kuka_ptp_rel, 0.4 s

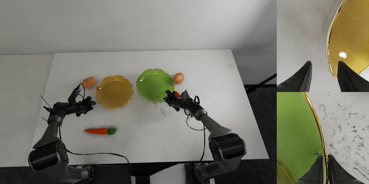R joints 11 104 -57 46 21 25, 404 -158 73, 46 36 -81, -65 -49 -59, 6. L joints 19 102 -58 -50 48 12, 374 296 84, 38 -45 -81, 53 -61 59, 33. Camera 76 28 941, 40 -1 -91, -3 -100 0

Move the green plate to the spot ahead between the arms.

R: PTP_REL {A1 0.60, A2 -1.73, A3 1.40, A4 -0.28, A5 1.89, A6 -2.22}
R: GRIP(0.0)
L: PTP_REL {A1 -2.07, A2 2.11, A3 -0.54, A4 -1.83, A5 -2.48, A6 0.69}
L: GRIP(32.1)
